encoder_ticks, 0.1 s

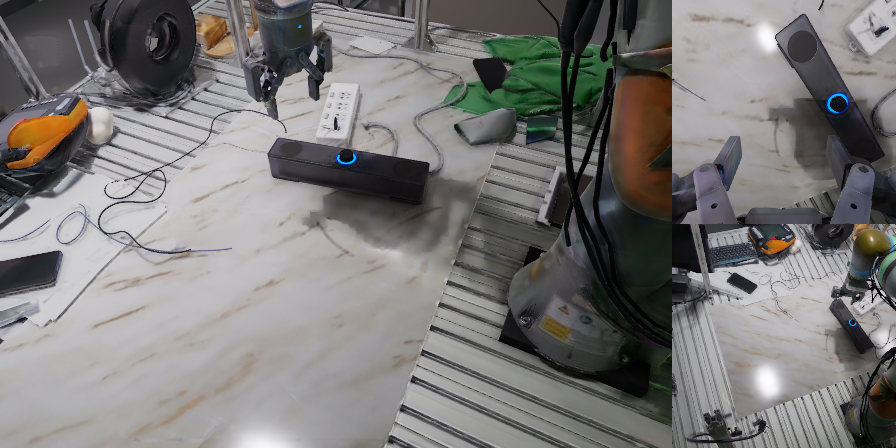R joints -6 19 2 -96 -1 64 22, 502 -39 216, 3 0 -100, -42 -91 -1, 76. Camera 118 495 654, 34 -57 -74, -88 -47 -5
1983,2267,2067,956,2042,2771,2301,76

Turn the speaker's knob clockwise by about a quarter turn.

1971,2283,2009,892,2060,2704,2481,58
